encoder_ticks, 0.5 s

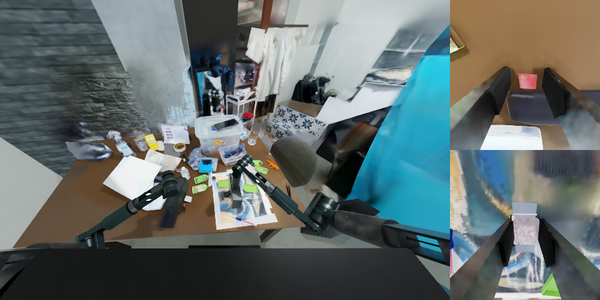R joints -61 96 44 -81 18 105 -46, 419 -50 12, 0 1 -100, 100 8 0, 28. L joints -101 -78 148 -115 -16 110 33, 391 224 17, 1 0 -100, -100 10 -1, 39. Torso joints 59. Base. Camera 108 2 721, 71 0 -70, 0 -100 0
1358,3135,2551,1124,2254,3246,1521,28,902,1158,3728,740,1868,3297,2422,39,59,0,0,2048

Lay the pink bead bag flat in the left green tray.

1358,3135,2551,1124,2254,3246,1521,19,907,1156,3726,744,1872,3295,2425,38,59,0,0,2048
